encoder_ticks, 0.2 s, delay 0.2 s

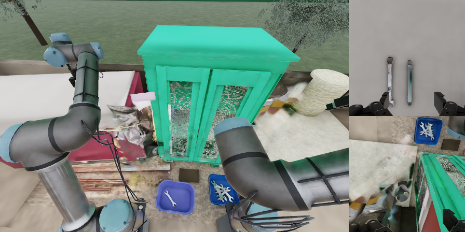R joints 1 -115 75 -52 -61 -89, 267 -529 996, 49 -1 -87, -1 100 -2, 87. L joints 105 -63 48 -74 -90 -169, 613 600 809, -2 0 -100, 7 -100 0, 74. Camera -83 63 1327, 68 0 -73, 0 -100 0
2055,741,2906,1460,1356,1031,87,3239,1331,2590,1210,1026,121,74

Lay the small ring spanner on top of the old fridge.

2055,741,2906,1460,1356,1031,88,3241,1327,2553,1251,1026,123,88
